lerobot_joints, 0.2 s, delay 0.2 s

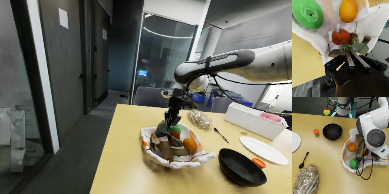R joints 4 34 23 -85 7 98 -73, 533 308 123, -44 19 -88, -90 -15 41, 5. Camera 106 520 441, 93 -14 -33, -9 -98 16
{"j1.pos": 3.8, "j2.pos": 33.9, "j3.pos": 23.5, "j4.pos": -85.4, "j5.pos": 7.5, "j6.pos": 98.2, "j7.pos": -72.7, "grip.pos": 6}

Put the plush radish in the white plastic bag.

{"j1.pos": 4.2, "j2.pos": 34.5, "j3.pos": 23.6, "j4.pos": -85.3, "j5.pos": 6.8, "j6.pos": 99.4, "j7.pos": -73.8, "grip.pos": 0}
